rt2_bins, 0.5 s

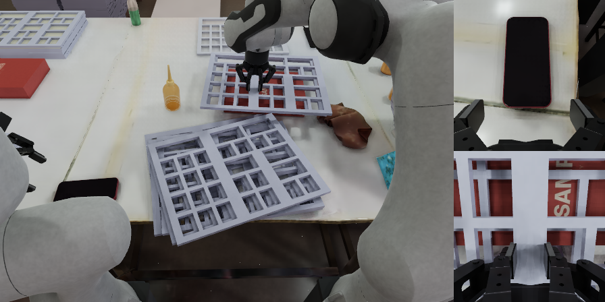R 673 -92 104, 1 -1 -100, -10 -100 1, 27. L 305 500 106, 5 -50 -87, -100 -9 0, 85. Camera -161 28 714, 66 -2 -75, -2 -100 1

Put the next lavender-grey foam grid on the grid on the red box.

0 155 123 118 128 128 128 229 128 128 128 128 128 128 0
